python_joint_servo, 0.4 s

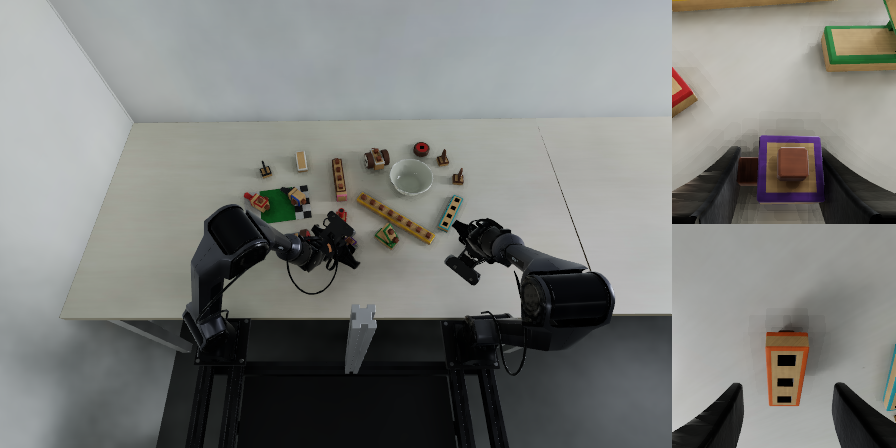R joints 7 79 -24 -42 27 -97, 241 -355 77, 34 -31 -89, 69 73 1, 51. L joints -53 113 -39 -14 -23 7, 272 -5 18, 48 -47 -74, -70 -71 0, 42. Camera -170 16 934, 48 1 -88, 2 -100 0
right.servo_j([0.125, 1.382, -0.420, -0.728, 0.469, -1.701])
right.gripper.move(0.051)
left.servo_j([-0.925, 1.975, -0.681, -0.241, -0.397, 0.121])
left.gripper.move(0.042)

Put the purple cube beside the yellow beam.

left.servo_j([-0.921, 2.005, -0.687, -0.208, -0.456, 0.089])
left.gripper.move(0.000)
